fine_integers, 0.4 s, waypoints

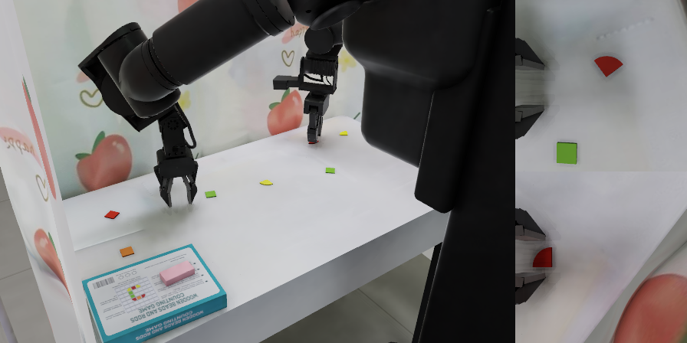R 474 -237 28, 0 0 -100, 56 -83 0, 36. L 413 237 27, 0 0 -100, -35 -94 0, 39. Camera -466 644 674, 69 -50 -52, -59 -81 0
47401,-23680,2829,30028,9207,45,3648,41315,23726,2741,30894,-5616,-11,3937

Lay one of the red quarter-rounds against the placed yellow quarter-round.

47301,-23865,1351,30020,9279,83,3654,41191,23687,2668,30898,-5642,-33,3872
